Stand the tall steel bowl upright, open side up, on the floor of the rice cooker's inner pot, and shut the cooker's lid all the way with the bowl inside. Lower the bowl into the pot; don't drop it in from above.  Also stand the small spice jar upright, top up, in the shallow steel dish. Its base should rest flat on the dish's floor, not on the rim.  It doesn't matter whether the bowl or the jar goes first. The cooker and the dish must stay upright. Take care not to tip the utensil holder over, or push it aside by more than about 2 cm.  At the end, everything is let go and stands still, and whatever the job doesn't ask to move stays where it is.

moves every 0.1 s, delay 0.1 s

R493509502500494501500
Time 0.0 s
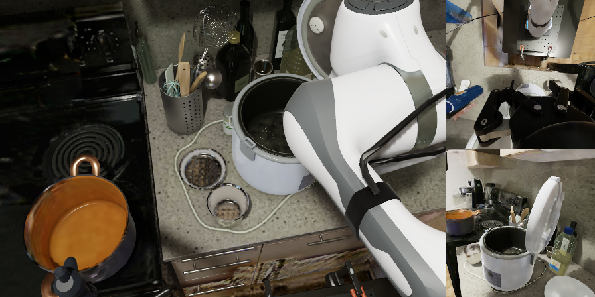C560 R556654325517598491404515477087e570589214

R486518504501489501500
R476529507501482502491
R470536509502478502491
R475529508502482502493
R473529507502481502495
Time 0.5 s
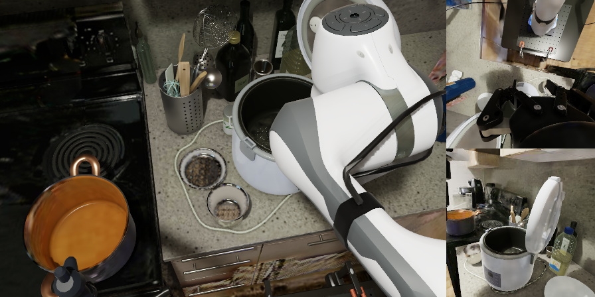C560 R549662327517598494409513460078e572588216

R472530508502479503495
R476524507502483503495
R473527506502481503494
R470529506502480503495
R474524505502483503500
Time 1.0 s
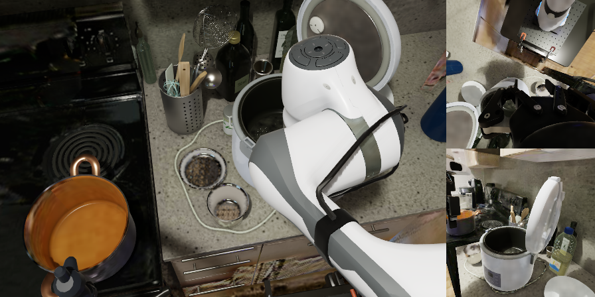C560 R541672329516599499420512441067e574587219

R471526504502482503495
R468528505502479503495
R473523504502483503500
R470526503502481503495
R467528503502480504495
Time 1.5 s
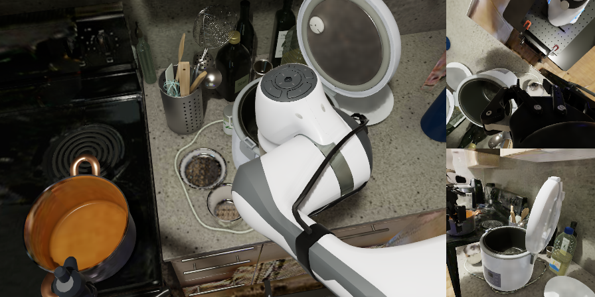C560 R532681329514599503433512427062e575586223

R471523503502483503500
R469525502501482503495
R466527502501479503494
R471522503501483503500
R470527502501481503495
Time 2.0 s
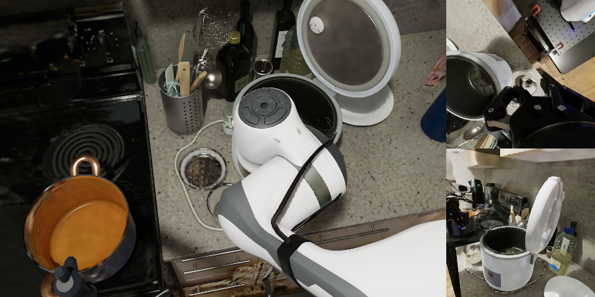C560 R522690330510599507451512413052e574584229

R469530503502479504495
R474525503502483503500
R474529502501485503500
R474531504501487503500
R475531504501488502500
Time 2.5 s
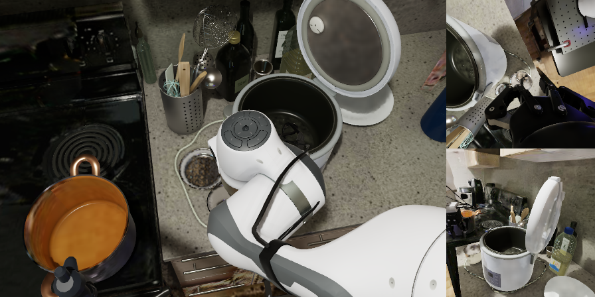C560 R513700330506599510470512405047e571582237

R478531504501491502500
R481527504501493501500
R484523505501494501500
R487518505501494501500
R488514505502495501500
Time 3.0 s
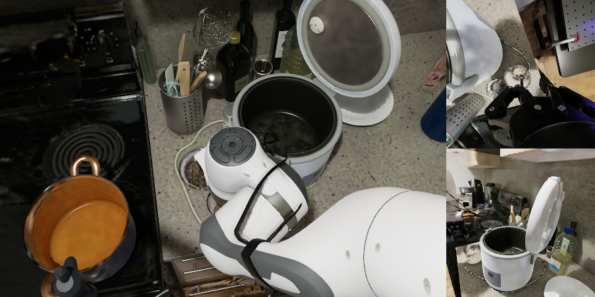C560 R507710330504599510478510403047e565580246

R490509505502496501500
R491508505502496501500
R492507505502496500500
R492507506502496500500
R492508506502496501500
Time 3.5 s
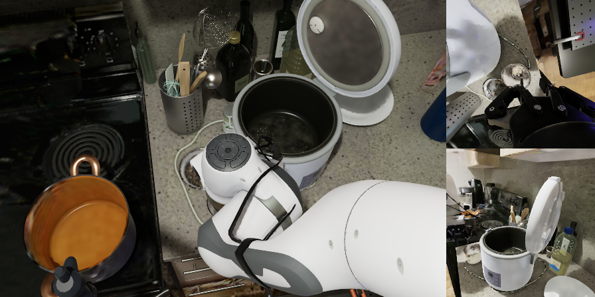C560 R505715330503599510481510402047e562580250

R492506506502497501500
R493504506502498501500
R494501505502498500500
R494499505502498500500
R495498505502498500500
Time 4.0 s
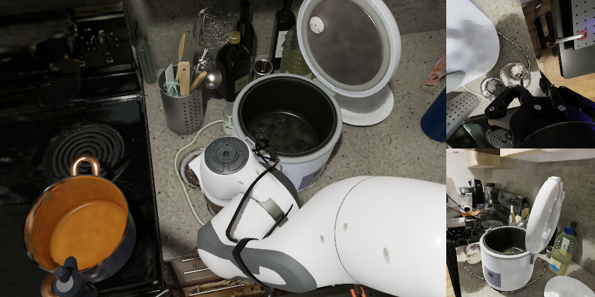C560 R504717330503599510482510402047e561580252

R495498506
R495498506
R495498506
R495498506
R496498505
R496499505
R497500503
R498500502
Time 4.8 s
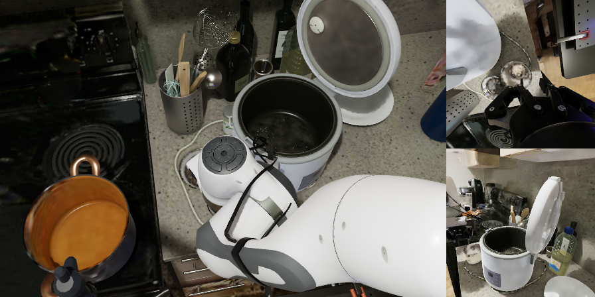C560 R503716331503599511483511402047e560580253

R498500502
R498500502
R498499502
R498499502
R498499501
R499500501
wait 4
R499509502
R500518502
R501525502
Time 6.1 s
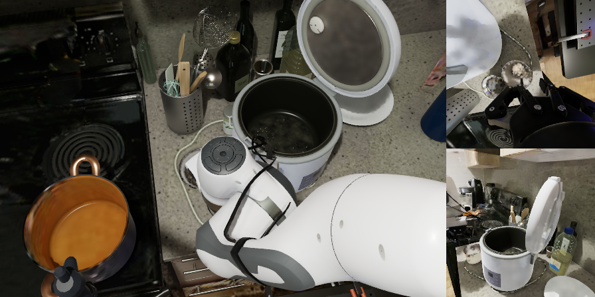C560 R502717332502599512484512402047e559580255

R502529501
R503529501
R503527500
R503521500
R503516500
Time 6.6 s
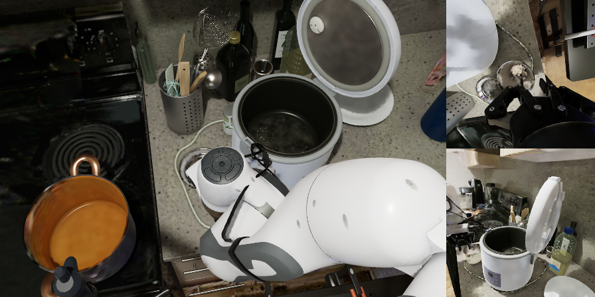C560 R502727332503599511485512402047e555581262

R502509500501502501460
R502504500501501501460
R502501500501501500460
R503500500500501500466
R504500500500502500476
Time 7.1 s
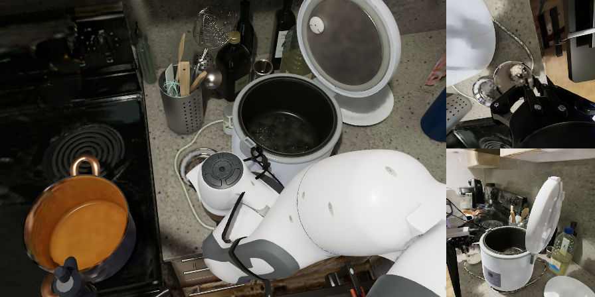C560 R502729332502599512485512402018e553582265

R504500500500502500486
R504500500
R503500500
R503500500
R503500500
R503500500
R503500500
R503500500
R503488499
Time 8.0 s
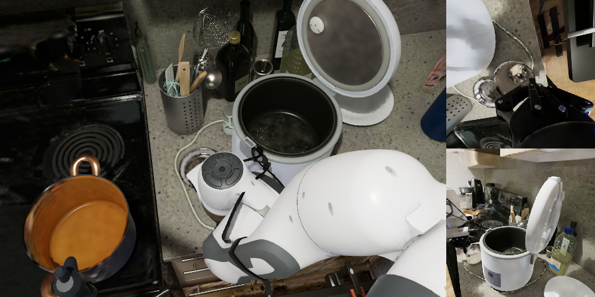C560 R502729332502599512484512402003e553582264

R503476499
R502453498
R501433497
R499417495
R498410492
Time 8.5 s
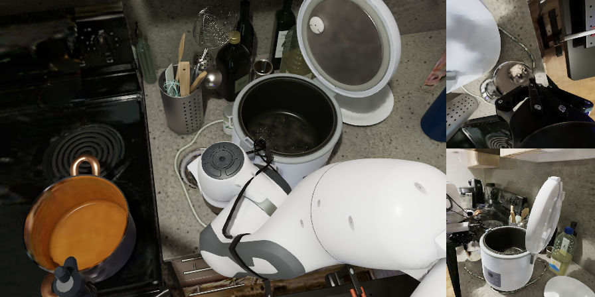C560 R503718334504599512482513403003e558581256

R498410489
R498412488499498502497
R499414490498497503497
R500416492497497503497
R506423504497497503497
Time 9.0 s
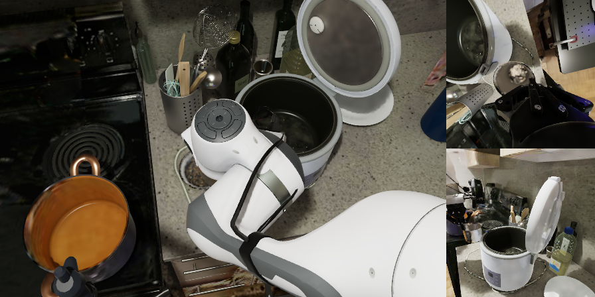C560 R504690335505599515481516403003e569581239

R512429514496497503497
R517447523496497503497
R521463530495497502497
R522476532495497502497
R515486523496497501497
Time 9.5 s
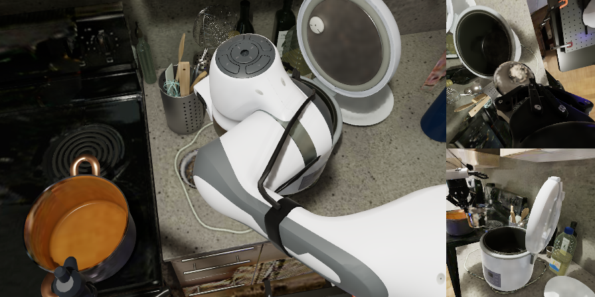C560 R512668344503599515481515403003e574582235

R512492522496497500497
R510494520496497500497
R510494520497497500497
R510493519497497500497
R508493516497496500497
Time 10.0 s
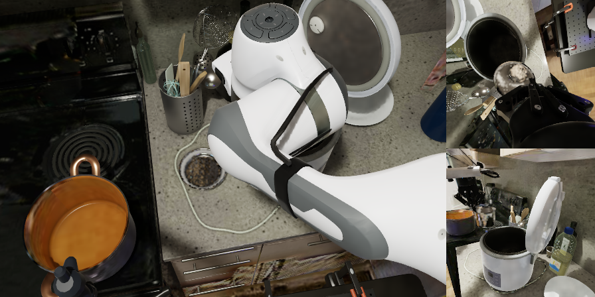C560 R516667352502599514480514403003e572581238

R507493513498496500497
R505493511498496499497
R505493509498497499497
R504494508498497500497
R505494508498497500497
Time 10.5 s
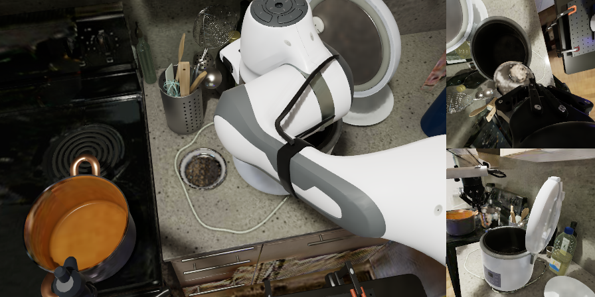C560 R519667357502599514480514403003e571581241

R505494508498497500497
R504494506498496500497
R501494504498496500497
R500495502498496500497
R499495500498497500497
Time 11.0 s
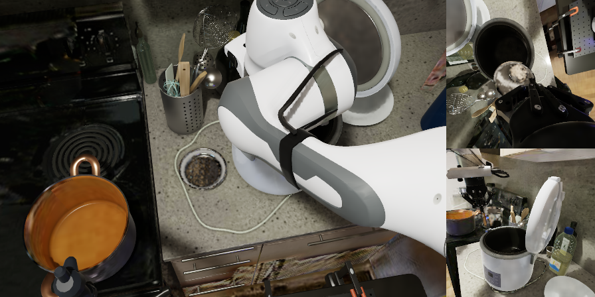C560 R521666359502599514481514403003e570581243

R499495500498497500497
R499495500498497500497
R499494499498497500497
R499494499498497500497
R499495499498497500497
R499495499498497500497
R499495499498497500497
R499495499498497500497
R499495499498497500497
R499495499498497500497
R499496499
R498498499
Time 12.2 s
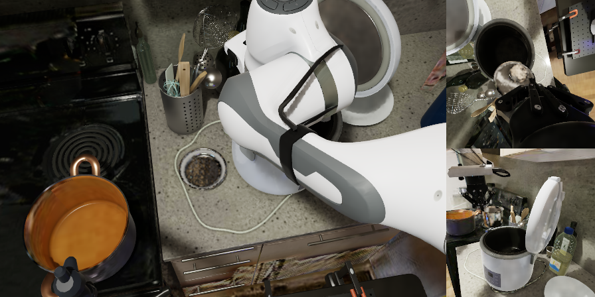C560 R521665359503599513483513402003e570581243

R497500498
R496500498
R496500498
R497500499
R497500499
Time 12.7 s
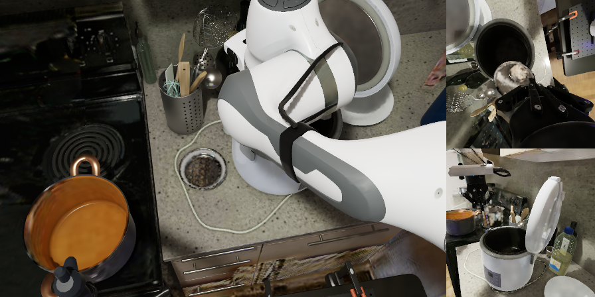C560 R521665359503599512483513402003e570581244

R498500498
R498500498
R498500498
R505502508500503501497
R512503517500505501497
R520506529500508501497
R525507537500510500497
R527509543500511500497
R519507534501508500497
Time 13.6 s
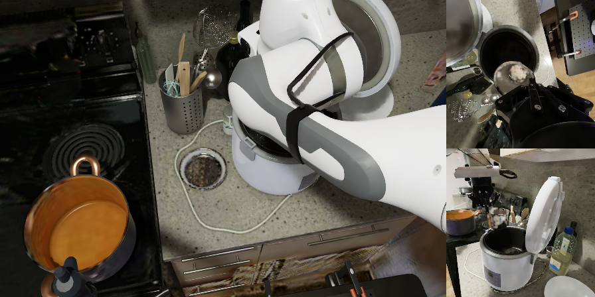C560 R528666365503599511477511403003e569580248

R517512534502509500497
R517517535502510500497
R520521538502512501497
R515517530502510501497
R510525524502509501497
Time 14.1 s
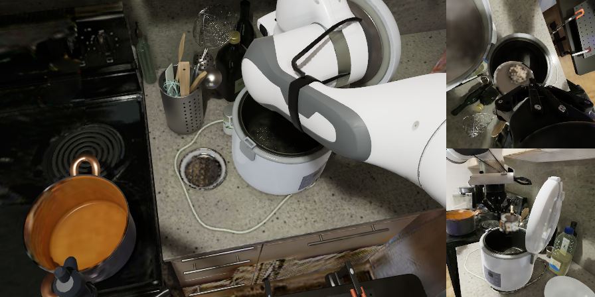C560 R537672377505599509466511407003e565580257

R503533517502509501497
R501542514502509501497
R500534510502507502497
R500539506502507502497
R499541503503507502497
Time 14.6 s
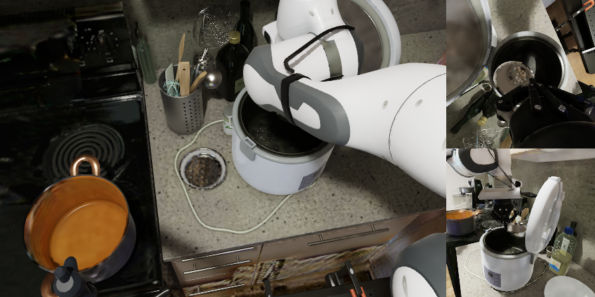C560 R539684382507599509460511409003e561581265

R498545500503507503497
R498534499502506502497
R499532498502505502497
R498528499502504503497
R498527500503503503497
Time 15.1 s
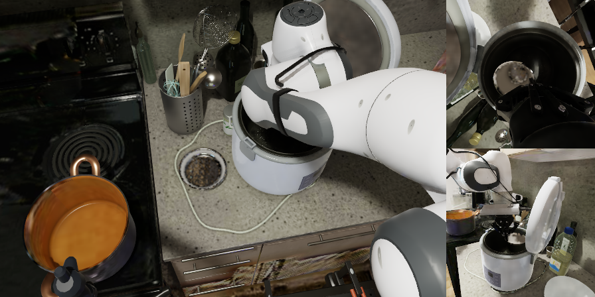C560 R539696383508599508457511410003e559583271

R498522499503503503497
R498520499502503503497
R498516498502503503497
R498514499502504503497
R498513498502504503497
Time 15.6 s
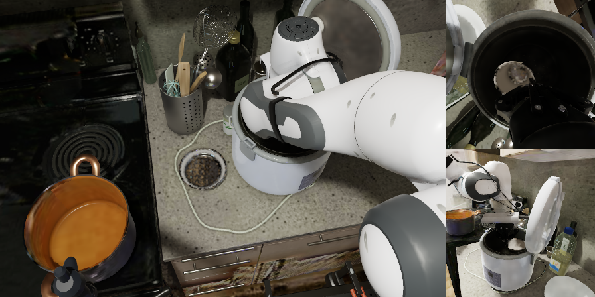C560 R539703383508599509457511410003e558584274

R497512498502504503497
R497512498503503503497
R497512498503503503497
R497511498502503503497
R498508498502503503497
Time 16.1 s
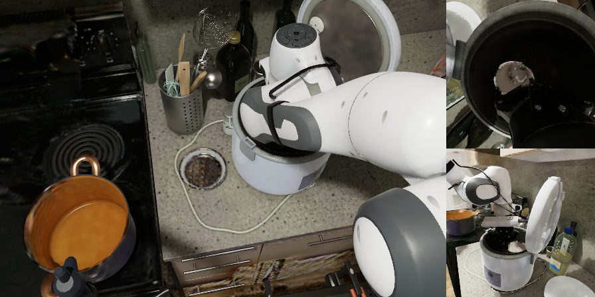C560 R539707383508599509457512411003e557584276

R498506498502503503497
R498504499502503503497
R497503498502503504497
R497502498503503504497
R497502498503503503497
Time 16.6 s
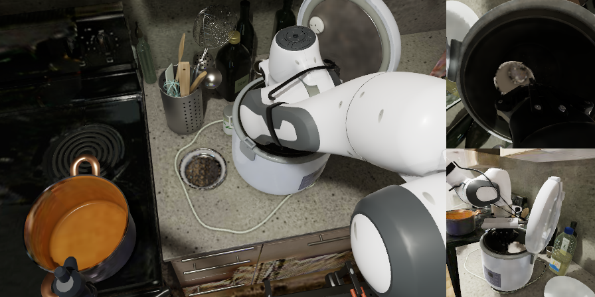C560 R539708383508599509456511411003e556585276

R498502498502503503497
R498502497502503503497
R498502497502503503497
R498502497502503503497
R498502497502503503497
R498502497502503503497
R498501497502503503497
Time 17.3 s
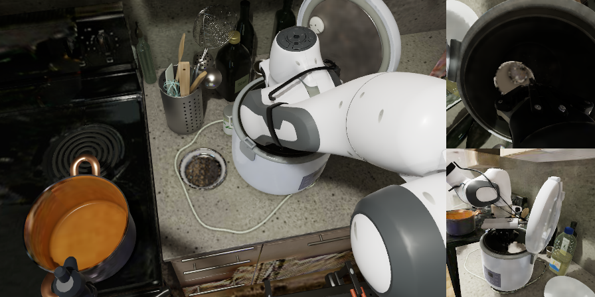C560 R539708383507599510456512411003e557585276

R498501497501502502497
R498501497
R498500497
R498500497
R498500497501501502533
R498500497501501502533
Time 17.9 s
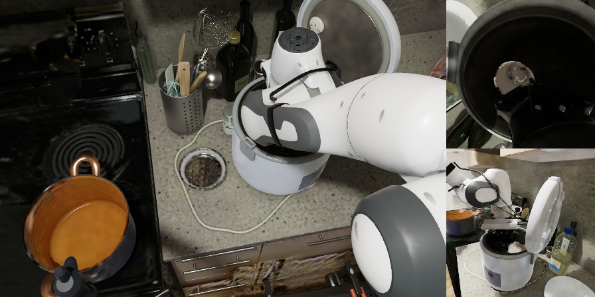C560 R539708383507599510455512412004e557585276

R498500497501501501531
R498500497501501501521
R498500497501501501511
R498500496
R498500496
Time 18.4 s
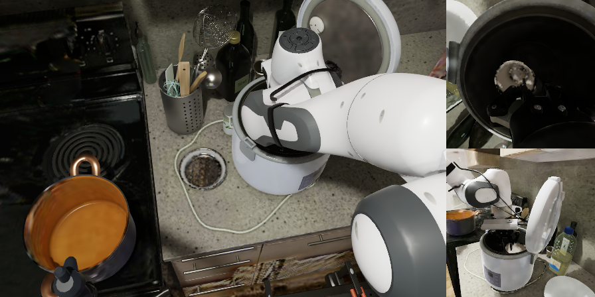C560 R539708383507599510454512412036e557585276

R498500496
R498500496
R498500496
R498500496
R499499497
R500498498
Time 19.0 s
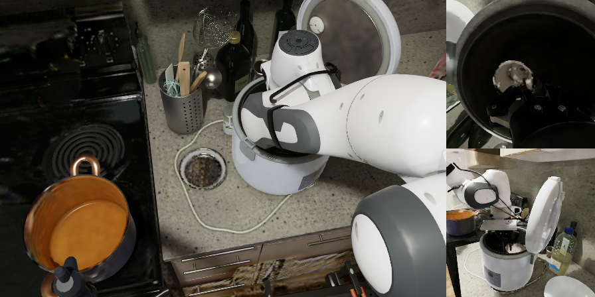C560 R539709383506599511454512412036e557584276

R500485499
R500474499
R495458505499501504500
R491447509498503508500
R483445519497505514500
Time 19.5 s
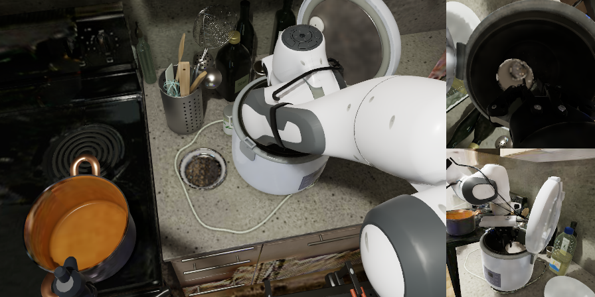C560 R537701384503599512451512414036e558583273

R477448526497506518500
R471461530499504518508
R467474533500502515508
R469485529500501512506
R465495531501499510511
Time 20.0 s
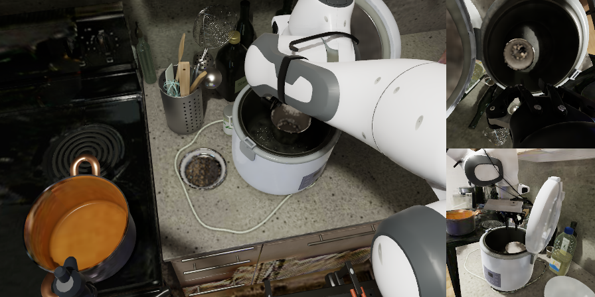C560 R529685392483597515443503418044e559583271

R461500533502499509511
R461503534504498508509
R459506537505499508511
R458509538506499508511
R462510535506498507509
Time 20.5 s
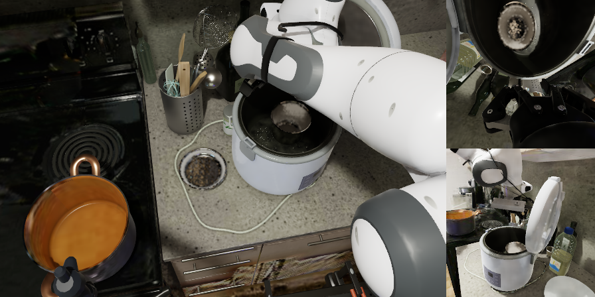C560 R516684400472594520440499420062e556585277

R466520532503498503500
R470529528499498498500
R476538524497497495500
R480542522496498493500
R486535518497498494500
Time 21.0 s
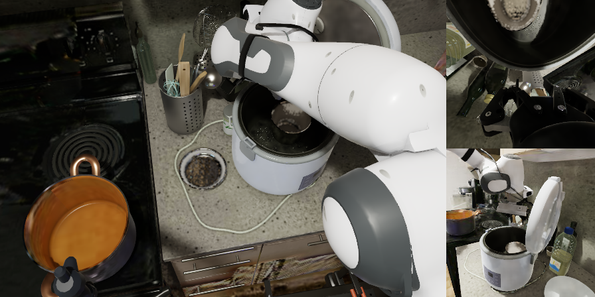C560 R506692407469593521441498420066e551589286

R493531515495499490500
R497526511493499487500
R499523508492499485500
R499517507493498488500
R502515506492498488500
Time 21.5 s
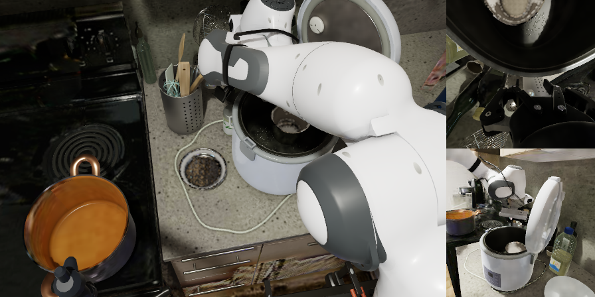C560 R504701409479597515440499420066e546594293

R505514505492498487500
R506514505491499486500
R505512505492499487500
R504512505492499486500
R505513504491498484500
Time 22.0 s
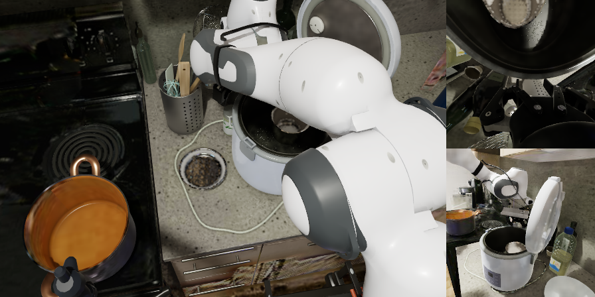C560 R505704408488599506441498420066e543597296

R506512504491498484500
R505510506493499487500
R504507508496499491500
R504505507498499493500
R505503506498499494500
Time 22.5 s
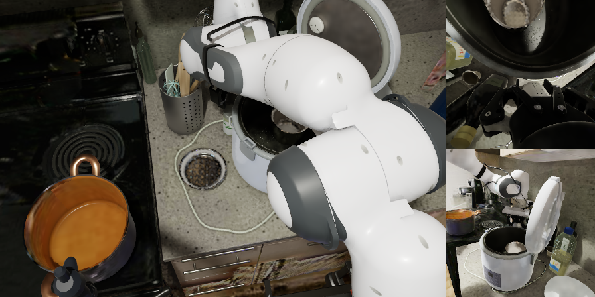C560 R506707408497600499441498419066e540601300

R505502504498499494500
R504502504498499494500
R504502503499499494500
R504503503499499494500
R504503503499499494500
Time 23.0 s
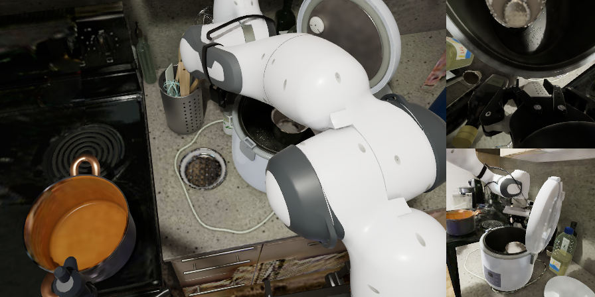C560 R506707409498600499440498420066e540602301

R504503503499499494500
R504503503499498494500
R504503503499498495500
R504503503499498495500
R504503503499499495500
R505509503498499494500
R505516502498498493500
R505523501497498493500
R505527501497498492500
R505527502498499493500
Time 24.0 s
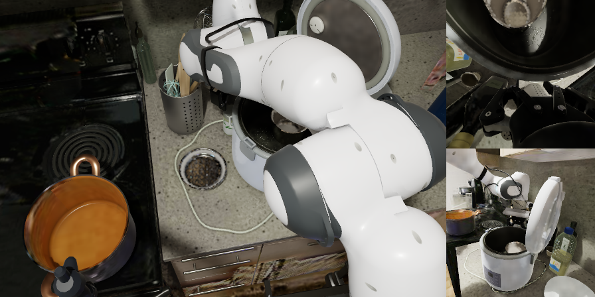C560 R506710408499600497441497420066e539603302

R504525504499499493500
R503522506500499494500
R503520507501498495500
R503519507501498495500
R503518506501498495500
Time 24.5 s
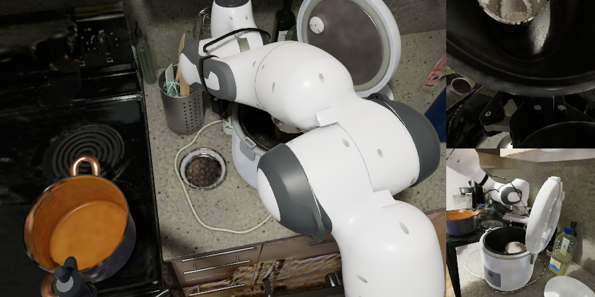C560 R507718407502600495440497420066e538605304

R503516506501498496500
R502513505501498496500
R502510505501498496460
R502507504500498496460
R502506504500498496460
